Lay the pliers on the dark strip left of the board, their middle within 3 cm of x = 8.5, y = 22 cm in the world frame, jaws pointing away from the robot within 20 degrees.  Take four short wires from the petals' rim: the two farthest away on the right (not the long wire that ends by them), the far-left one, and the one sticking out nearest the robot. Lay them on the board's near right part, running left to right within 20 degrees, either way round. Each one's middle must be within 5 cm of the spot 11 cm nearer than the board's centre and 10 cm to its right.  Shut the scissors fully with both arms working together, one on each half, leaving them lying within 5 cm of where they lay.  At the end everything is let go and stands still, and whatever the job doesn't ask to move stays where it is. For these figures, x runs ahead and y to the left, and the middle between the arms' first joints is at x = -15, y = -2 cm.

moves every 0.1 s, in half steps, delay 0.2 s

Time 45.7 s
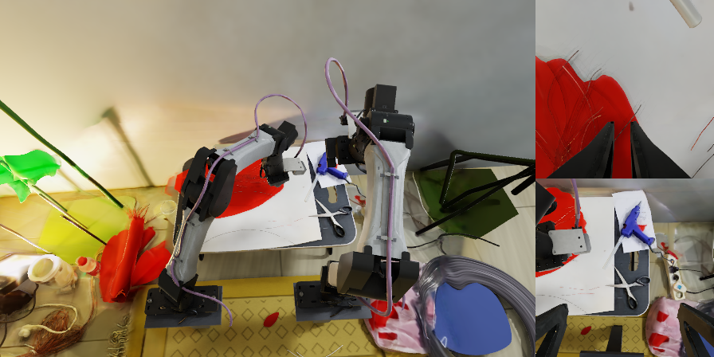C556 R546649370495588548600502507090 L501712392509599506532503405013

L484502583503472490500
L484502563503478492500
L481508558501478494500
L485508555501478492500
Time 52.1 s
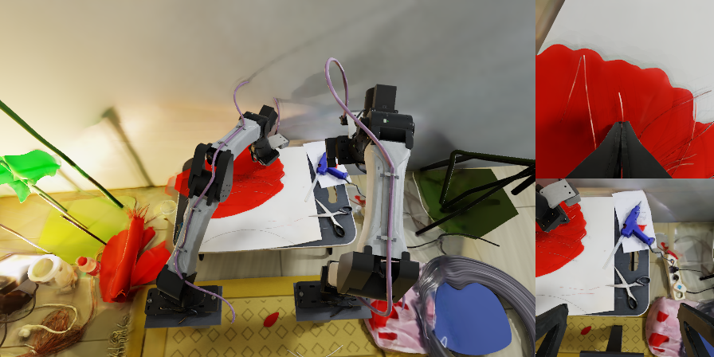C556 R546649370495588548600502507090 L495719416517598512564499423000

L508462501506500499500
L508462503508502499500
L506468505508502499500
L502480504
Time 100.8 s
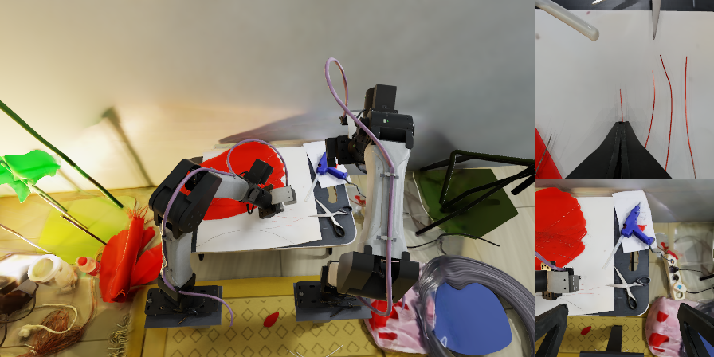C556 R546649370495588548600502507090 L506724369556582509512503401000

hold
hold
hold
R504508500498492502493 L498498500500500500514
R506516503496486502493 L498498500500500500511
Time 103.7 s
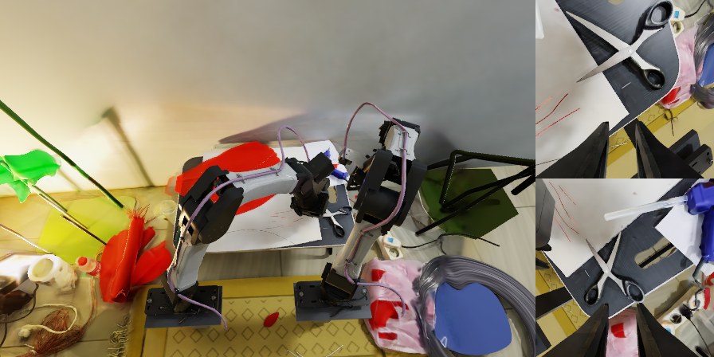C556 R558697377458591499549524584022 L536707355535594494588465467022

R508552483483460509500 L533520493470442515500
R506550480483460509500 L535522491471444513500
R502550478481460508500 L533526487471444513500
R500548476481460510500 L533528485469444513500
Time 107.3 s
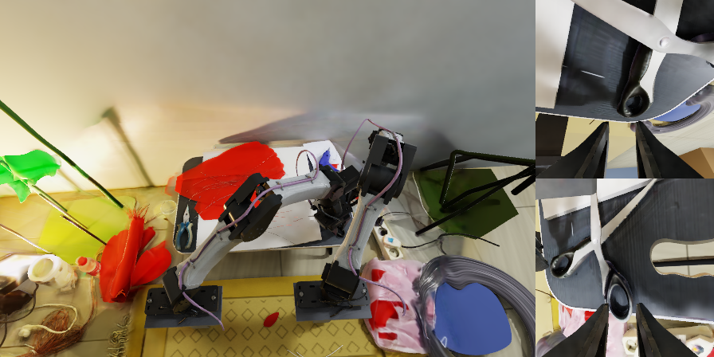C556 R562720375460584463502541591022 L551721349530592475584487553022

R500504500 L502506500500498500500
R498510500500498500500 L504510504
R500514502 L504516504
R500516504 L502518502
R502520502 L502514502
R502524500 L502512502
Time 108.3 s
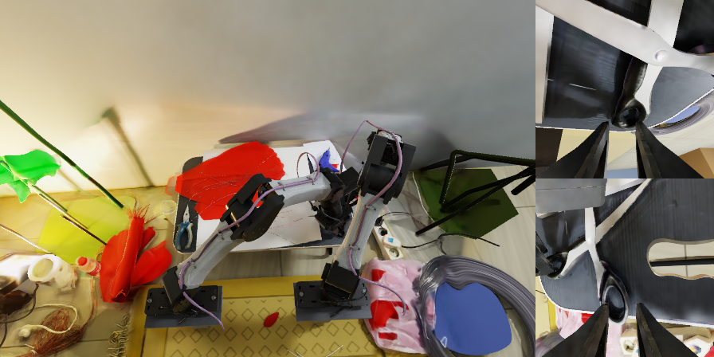C556 R562722376461585465502539592022 L553724350531592476584485553022

R498532496 L490522495
R499530494 L492520495
R499526492 L491520493498496504500
R499524492 L489520493498496504500
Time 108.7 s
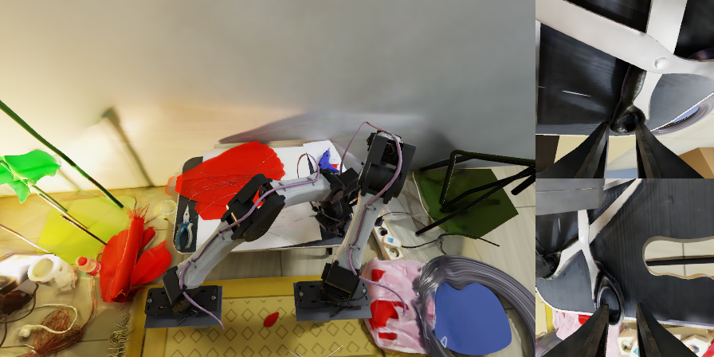C556 R562723376461585465502538592022 L553725350532592476584484552022

R499524492 L487520493497496506500
R499522494 L487518491497498506500
R499520494 L485518491497498508500
R498514496 L485518493497498508500
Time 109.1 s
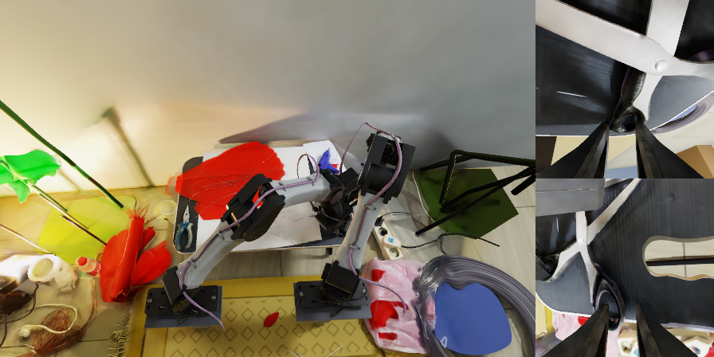C556 R562724376461585465502539592022 L554725351533591476583484553022

R498514496 L485518493497498508500
R498514496 L485518491497498508500
R499514494498500502489 L485518491497498508491
R499514490498500502489 L485518491497498508491
R501512490498500502489 L485518493497500508488
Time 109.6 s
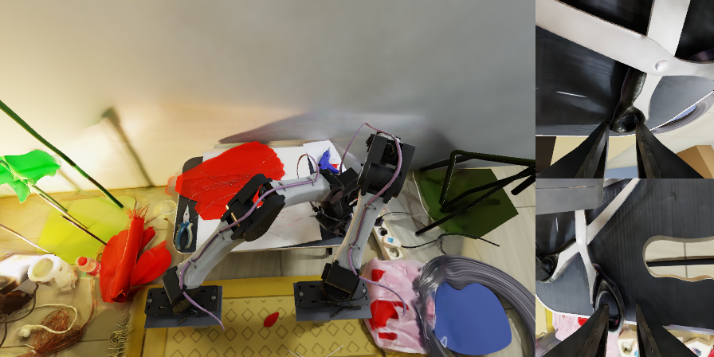C556 R562725376461585464501539592017 L554725350534591476583483553019

R501508492498500500494 L491510493497500506494
R503508494 L493510493
R502508496 L493510493
R502508496 L493510493
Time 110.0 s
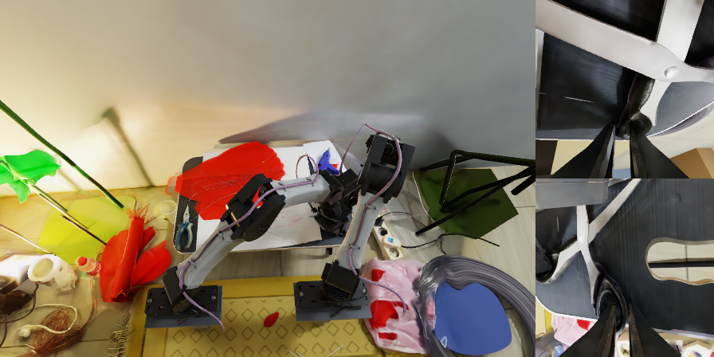C556 R561725375460584464500539592010 L553726350532592476583485554012

R502508496 L493508493
R502508496 L492508495
R502508496 L492508495
R502508496 L492508495
R502508496 L492508495
R502508496 L492508495
R502508496 L492508495
R502508496 L492508495
R502500496498502502490 L494490495499500506490
R502494496500502504490 L494472497501500508490
R505490492499510506491 L496472500501496510490
R505488488499518506491 L500474500503494510490
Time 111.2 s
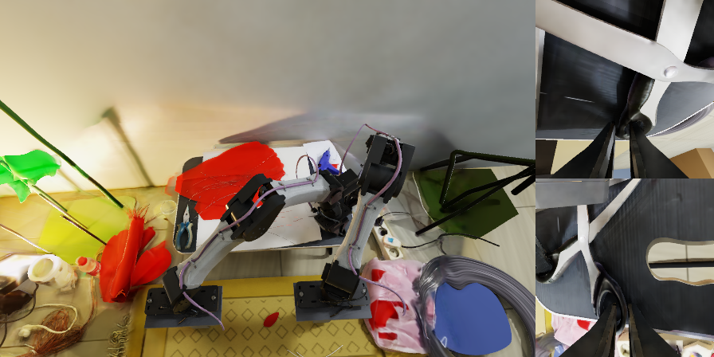C556 R561725375460584464499539592010 L552726350531592476583487554012

R510488481500532504491 L506478501503488506490
R514488475500542502491 L512482501504484502490
R516488475500544500491 L516484505504482500490
R516488481498540498491 L517486508504482498504
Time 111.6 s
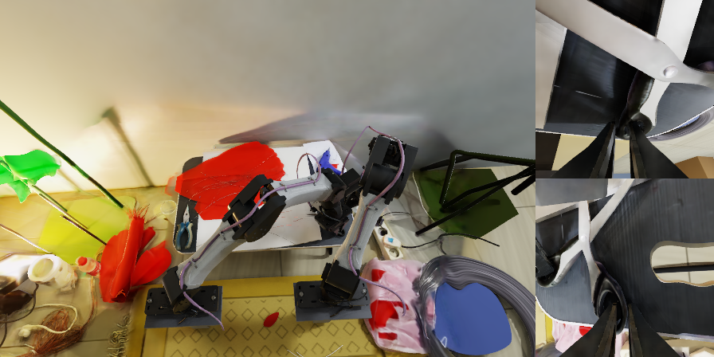C556 R561725372452582470510539591010 L552725350527593477581491558012

R513488485498536496491 L517486512504482496500
R513488485498536496491 L517486512504484496490
R514488483498536496491 L517488510504484496490
R514488483498536496491 L517488510507486495504
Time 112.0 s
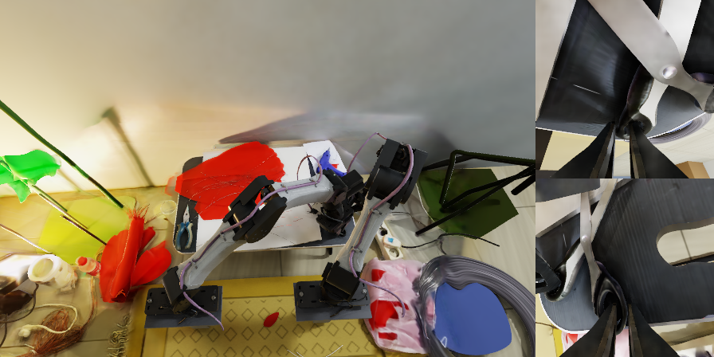C556 R562725370447581477523540589009 L553725350528594479577491563011

R512488483499536494491 L517488512507486495500
R512488483499536494491 L517488510507486495500
R508488479496536496491 L515486507504486496490
R506488478494534497491 L515486507504484496490
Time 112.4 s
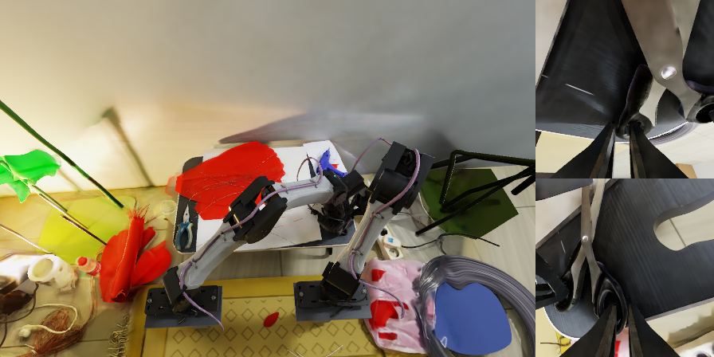C556 R563725367444582487539539583009 L554726351530594482572490569011

R506490478494534495491 L515486509504486496504
R508490483494528495491 L513488509506488497500
R506492482494528495491 L513488509507488495500
R506492482494528495491 L515490511507488495490
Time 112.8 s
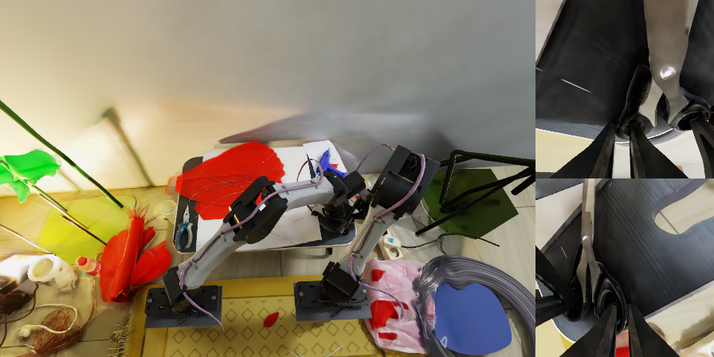C556 R563725365443582494549540577009 L555726351531594482568491573011

R507492485494524495491 L513490511507490495490
R509492491496516496491 L511490511509494495504
R509492493494512495491 L511490511509496495500
R509492493494512495491 L511490511509496495500
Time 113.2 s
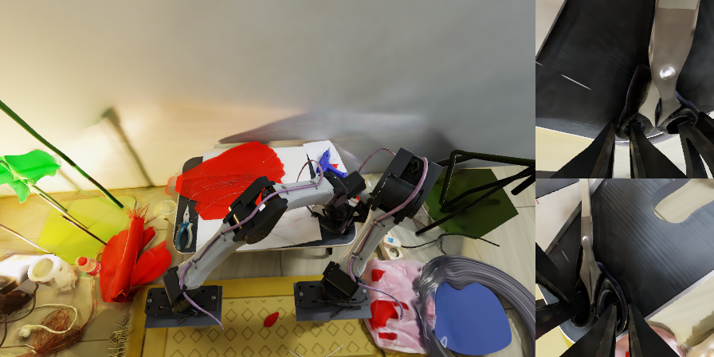C556 R563725363443582498555540574009 L556726351532593483566491575011

R509492493494512495491 L511490511509496495490
R509492493494512495491 L511490511509496495490
R509492493494512495491 L511490511506496497504
R509492493494510497491 L511490511506496497500
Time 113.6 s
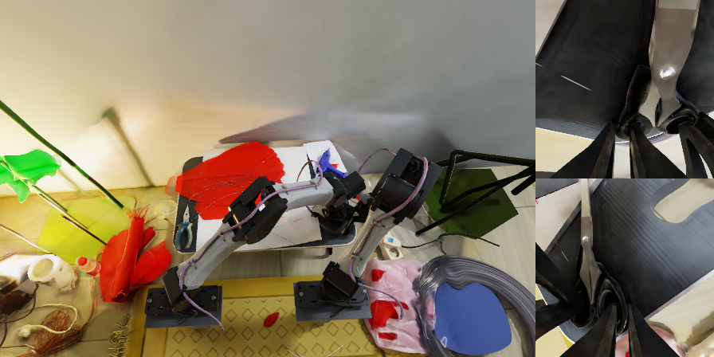C556 R563725363443582498555540574009 L556726351532593483566491575011

R506492497494510497491 L507490509506496497500
R504492498494510497491 L505492507506496497490
R504492498494510497491 L505492507506496497490
R504492498494510497491 L505492507506496497504
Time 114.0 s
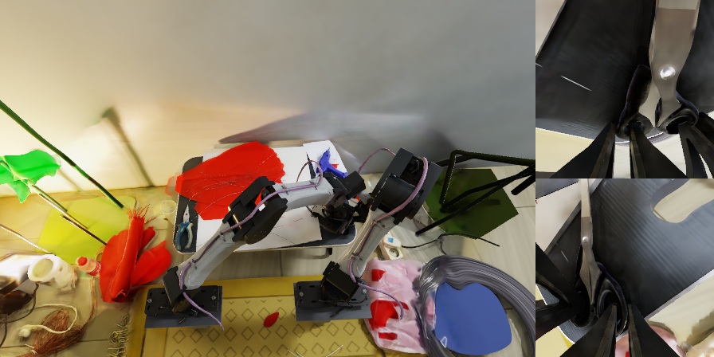C556 R563725363443582498555540573009 L556726351532593483566491575011

R508492501494510497491 L505492507506496497514
R512492505494510497491 L505492507506496497507
R512492505496510498491 L504482504506496499500
R508492503496506498491 L504472502506498499500
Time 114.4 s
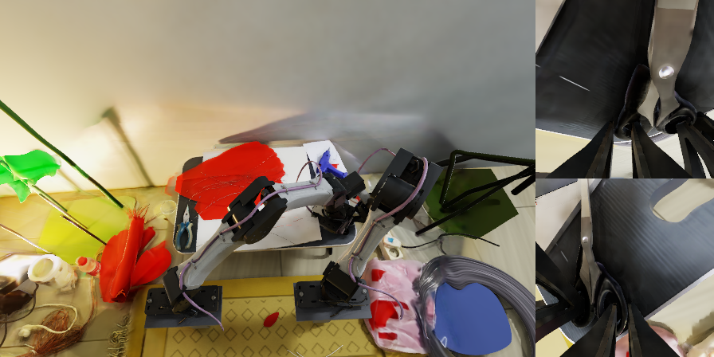C556 R563725364443582498557540572009 L556726352533593484565490575020

R510492505498506498491 L504460504506498497500
R510492505498506498491 L504448504506500497500
R510492505498504498514 L498440500506500497500
R510492505498504498507 L494430495506500497500
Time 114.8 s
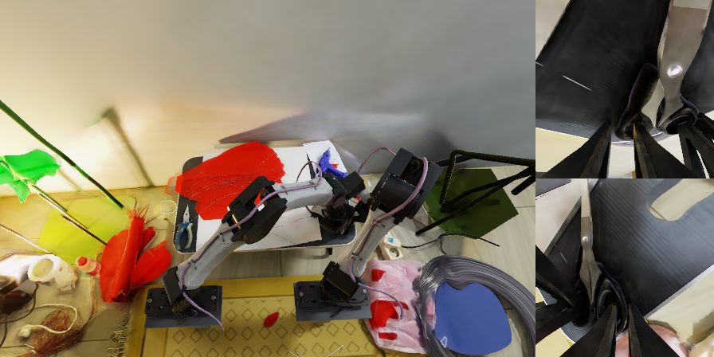C556 R563725363443582498557541571010 L555726351532593484564490576018

R510480505500504498505 L491420491507500495500
R509472509 L491410487507500493500
R506462505 L495402486507500489500
R502452502 L503396488507502485500
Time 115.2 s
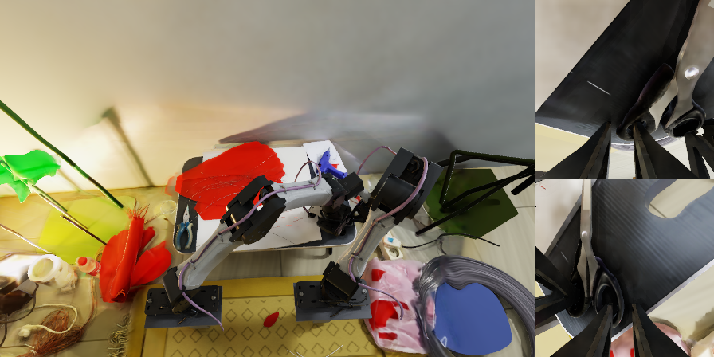C556 R564724364444583497558542570016 L551725350527595485564494576018

R506438503 L509400491508502483500
R512430505 L514408495508502483500
R514432505 L516418497506502482500
R510440499 L518428498506500482500
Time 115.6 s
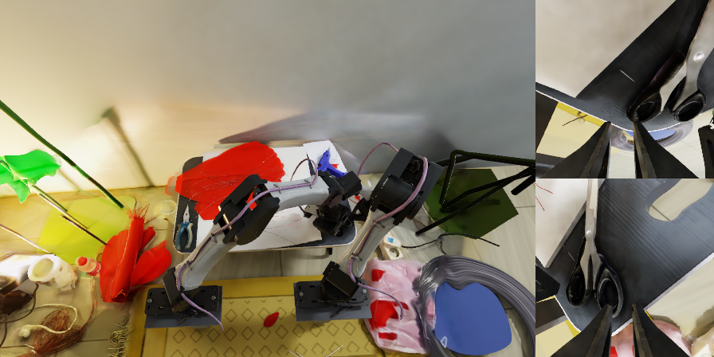C556 R565720364444583497559542569016 L548720348527595485564494576018

R504446496 L520430498506502482500
R502450496 L524430500506502482500
R504452500 L528426503508502481500
R504452500506498499500 L528426503508502481500
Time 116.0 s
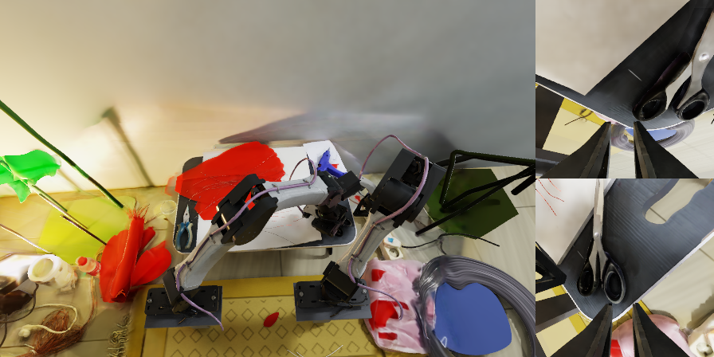C556 R566715364444583497559543568016 L547720348525595484564495576018

R504454500506498499500 L530426505508502481500
R504454500508498499500 L528432505508500481500
R504458500508498499500 L524448504505500484500
R502464500508498499500 L518468504503500488500
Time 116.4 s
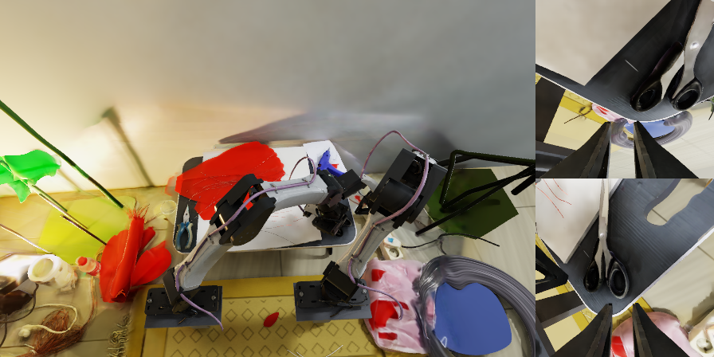C556 R567712364444583496560544567016 L548715347529595486565491576018

R502470500508496499500 L512490503501500494500
R500472502508496499500 L508502501
R502472502508496497500 L504502500
R502474502508498497500 L504504500
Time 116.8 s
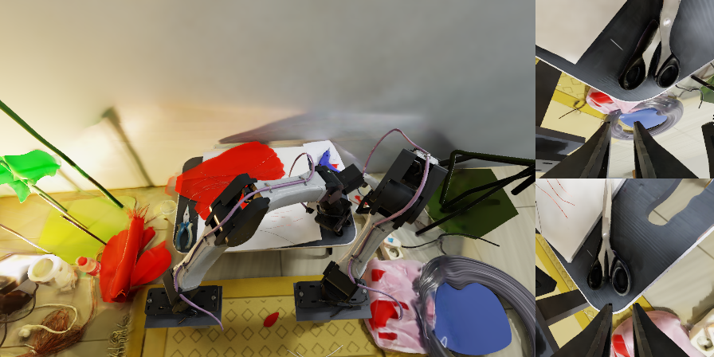C556 R567710364443582496559544567016 L550710348533593488564487576018

R502476502508498499500 L500506500
R500484502 L500506500
R500494502 L500506500
L498506500
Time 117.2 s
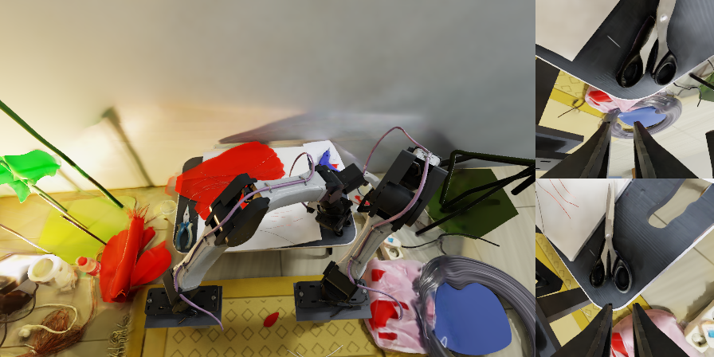C556 R568707364445583498559541569016 L551710348534593488564487576018

L498508500
L498508500
L498508500
L498508500
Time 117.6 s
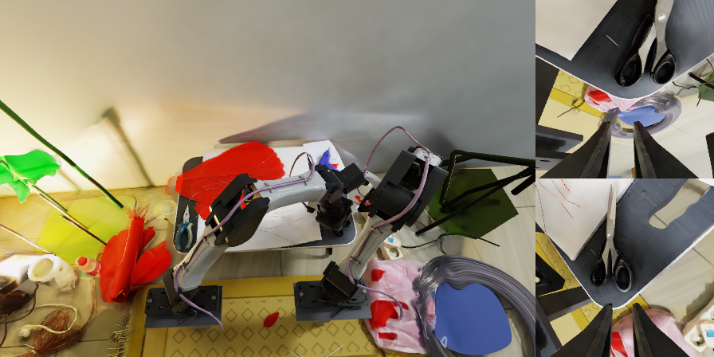C556 R567707364445583498559541570016 L551710348534593488564486576018

L498508500
L498508500
L498508500
L498508500
L498506500
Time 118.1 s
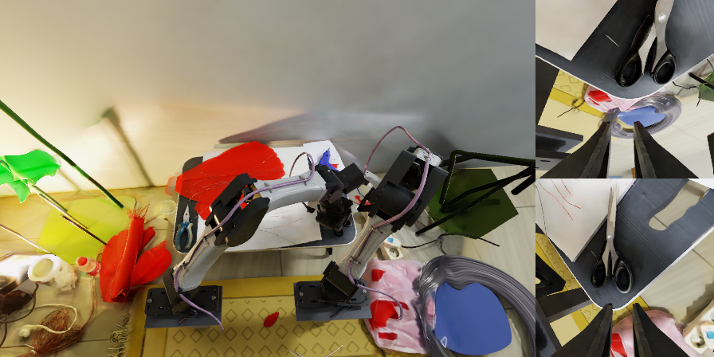C556 R567707364444583499559541570016 L551710348534593488564487576018

hold
hold
hold
R492512499493494493505 L498506504504502502504
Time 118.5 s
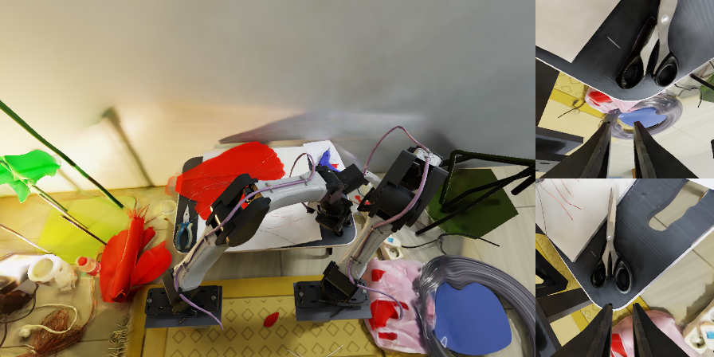C556 R567707364444583499559541570017 L551711348534593488564487576019

R484522499485490487505 L499514508508506505500
R478536498480486482500 L499526510513510509500
R478548496478484480500 L497534512519514512500
R483554492478486480500 L495534510521514514500
R489556487480490482500 L495530512521514512500
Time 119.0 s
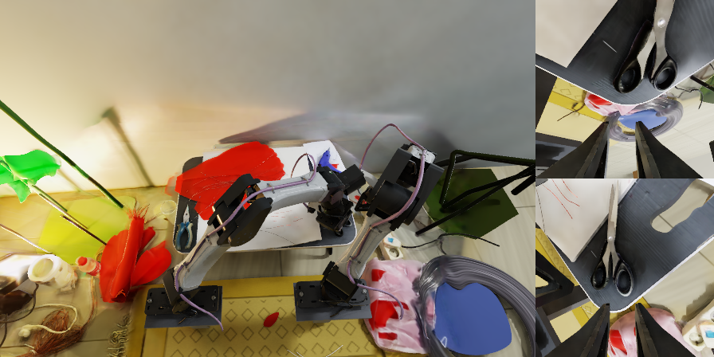C556 R564709365449585492557541571020 L551714349531594490566486574021

R493548487481492484500 L497520514519512510500
R497540490485494487500 L497516514519512508500
R497538490485494487500 L499512514520510506500
R497536490485492487500 L499514512520510506500
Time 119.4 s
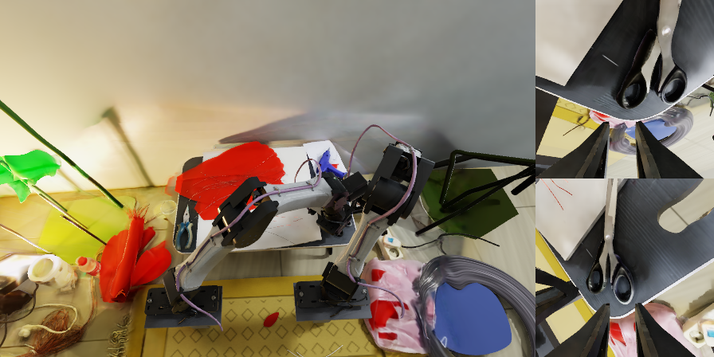C556 R562714365454587484556542571020 L551718349526596494570486569021

R495538488483492486500 L497516510517510508500
R495538488483490486500 L495522510517510510500
R497532488487492489500 L493520509513510509500
R499526490489494491500 L495514510511508507500
